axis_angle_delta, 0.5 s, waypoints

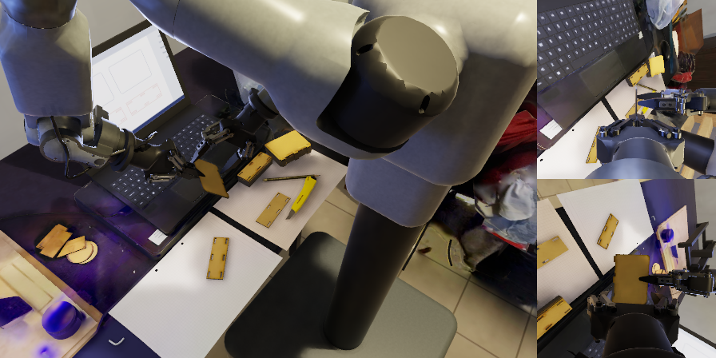R 355 142 138, 36 61 -71, 36 61 70, 81. L 341 176 147, -35 -62 -70, -35 -61 71, 3. Camera -107 516 763, 41 -51 -75, -78 -62 0

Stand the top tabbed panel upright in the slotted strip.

right position: -1.3 -1.5 1.5; rotation: 0.29 0.92 -0.25 3.5; gripper: 7.1
left position: -1.5 2.6 -0.6; rotation: 0.40 -0.32 -0.86 12.1; gripper: 0.0
